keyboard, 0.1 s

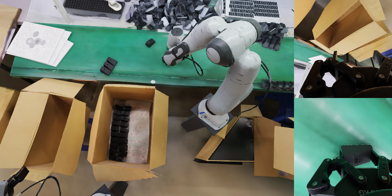R 170 1188 619, -1 100 0, -83 -1 -55, 68. L -562 792 -125, -30 87 39, -78 1 -62, 88. Camera 1198, 0 97 26, 100 0 0

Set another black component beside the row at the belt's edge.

R> a1 r19 q1 x40
